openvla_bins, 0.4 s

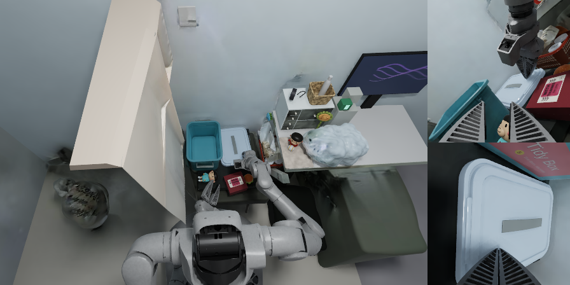R 180 72 1503, -11 -17 98, -15 -97 -18, 0. L 4 218 1303, 31 -75 58, 67 61 43, 36. Camera 1352, 1 -52 -86

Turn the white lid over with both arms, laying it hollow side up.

142 137 124 128 128 128 0 128 128 128 128 128 128 78
